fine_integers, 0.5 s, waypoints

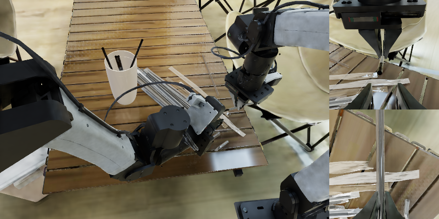R 272 -264 78, 1 -6 -100, -86 -50 2, 7. L 214 -176 103, 52 -83 -22, -85 -53 0, 26. Camera -88 -1 563, 59 -10 -80, -10 -99 5
27214,-26446,7770,26892,-15424,626,660,21427,-17582,10315,18082,-10062,14518,2559

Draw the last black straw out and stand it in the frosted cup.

27225,-26443,7773,26895,-15426,631,292,23573,-20120,9734,17610,-10209,14458,1918
